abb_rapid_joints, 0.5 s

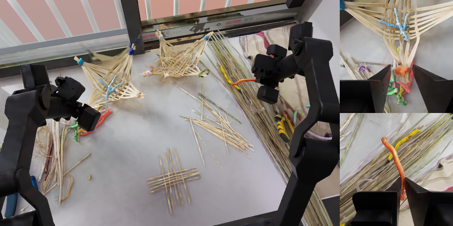R joints -23 138 127 -68 -18 -85, 493 -388 67, 30 21 -93, 86 -47 17, 4. L joints 3 125 106 -50 19 42, 506 197 80, 35 -32 -88, -68 -73 -1, 35. Camera 149 -4 753, 39 -8 -92, -21 -98 0
T_ROB_R: MoveAbsJ [-23.5,138.0,127.2,-67.6,-17.7,-84.5], vmax, fine, tool0;
T_ROB_R: g_MoveTo 4.0;
T_ROB_L: MoveAbsJ [2.8,125.2,105.8,-49.8,19.3,42.1], vmax, fine, tool0;
T_ROB_L: g_MoveTo 34.7;

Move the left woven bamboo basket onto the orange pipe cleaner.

T_ROB_R: g_MoveTo 0.0;
T_ROB_L: MoveAbsJ [6.6,119.0,103.9,-55.1,20.8,46.2], vmax, fine, tool0;
T_ROB_L: g_MoveTo 0.0;
